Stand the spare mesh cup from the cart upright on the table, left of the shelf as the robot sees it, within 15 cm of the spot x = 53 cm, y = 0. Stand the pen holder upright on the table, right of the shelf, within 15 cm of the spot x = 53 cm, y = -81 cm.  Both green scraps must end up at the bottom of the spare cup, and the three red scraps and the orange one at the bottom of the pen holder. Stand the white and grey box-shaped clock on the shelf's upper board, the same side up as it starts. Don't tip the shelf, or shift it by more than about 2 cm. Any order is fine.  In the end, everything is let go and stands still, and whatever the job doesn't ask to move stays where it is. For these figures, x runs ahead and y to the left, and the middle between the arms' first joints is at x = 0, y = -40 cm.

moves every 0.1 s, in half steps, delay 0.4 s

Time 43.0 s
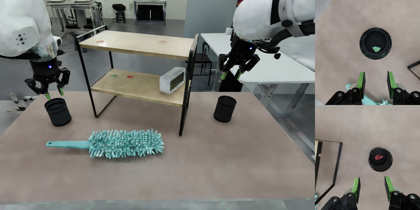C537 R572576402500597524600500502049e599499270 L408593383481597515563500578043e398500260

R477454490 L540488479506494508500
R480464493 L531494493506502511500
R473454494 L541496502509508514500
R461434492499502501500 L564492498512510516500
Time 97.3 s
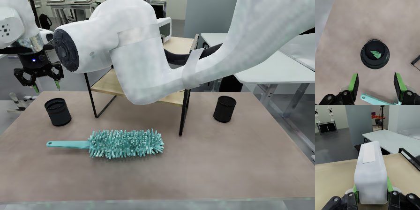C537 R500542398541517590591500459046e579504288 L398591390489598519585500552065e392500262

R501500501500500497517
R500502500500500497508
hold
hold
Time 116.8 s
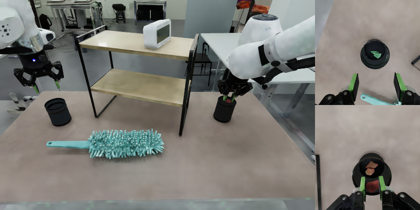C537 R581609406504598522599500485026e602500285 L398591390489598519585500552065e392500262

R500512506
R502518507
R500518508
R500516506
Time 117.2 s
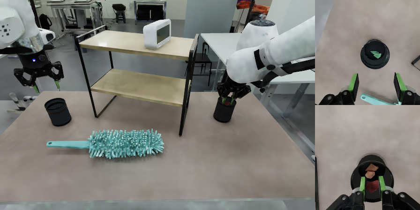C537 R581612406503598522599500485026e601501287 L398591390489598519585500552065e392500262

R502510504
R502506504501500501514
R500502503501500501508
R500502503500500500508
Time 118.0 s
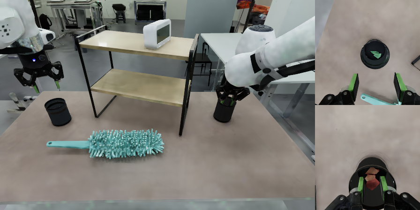C537 R581616407503597522599500485033e599501289 L398591390489598519585500552065e392500262

hold
hold
hold
hold
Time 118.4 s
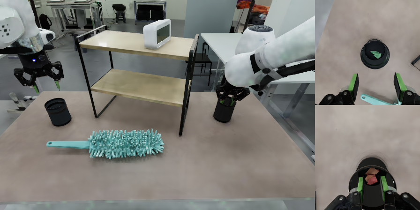C537 R581616408503598522599500485033e600501288 L398591390489598519585500552065e392500262

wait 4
R498470493
R498440485
R499404475
R501398472
R499418477501502499531
R499440483500502497531
R500474492499500499528
R501492499500500500519
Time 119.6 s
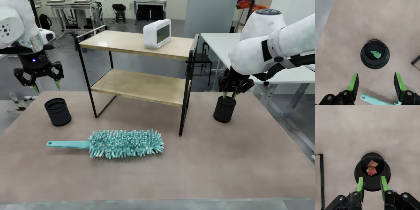C537 R580599404503597522599501485033e604500281 L398591390489598519585500552065e392500262

R501504501501500501510
hold
hold
hold
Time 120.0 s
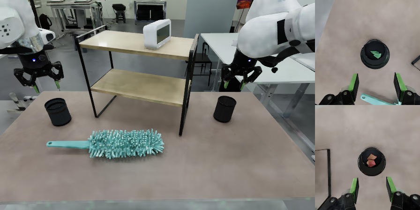C537 R580591402503598522599500484063e607500275 L398591390489598519585500552065e392500262

hold
hold
hold
hold
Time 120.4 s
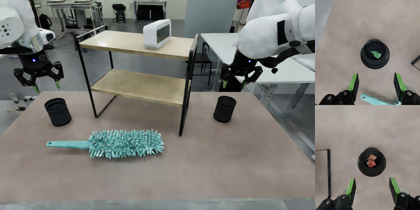C537 R580592402503597522599500484065e607500275 L398591390489598519585500552065e392500262

hold
hold
hold
hold
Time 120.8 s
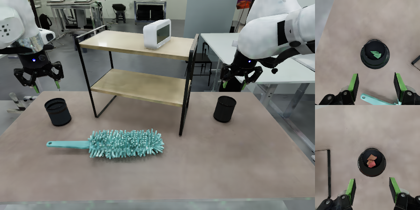C537 R580592402503597522599501484065e607500275 L398591390489598519585500552065e392500262

hold
hold
hold
hold
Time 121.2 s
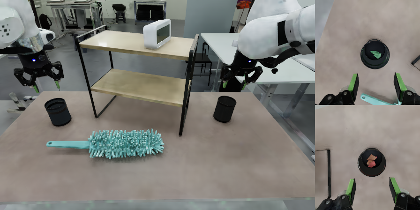C537 R580592402503597522599501484065e608500275 L398591390489598519585500552065e392500262

done
